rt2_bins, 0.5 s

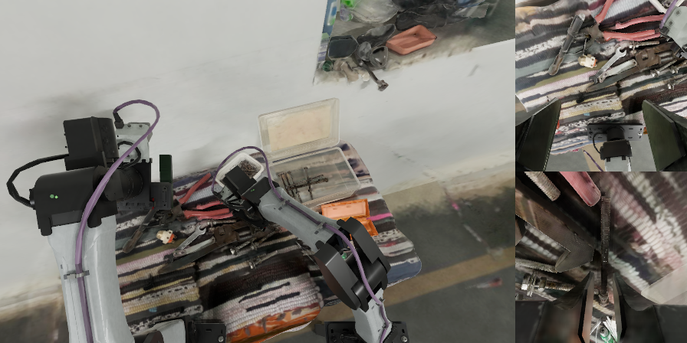R 304 34 23, 13 10 -99, 87 -49 7, 20. L 275 273 308, 48 1 -87, -2 -100 -2, 87. Camera 50 38 875, 44 1 -90, 0 -100 -1

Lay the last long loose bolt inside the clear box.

0 128 128 129 128 128 128 198 128 128 128 128 128 128 0
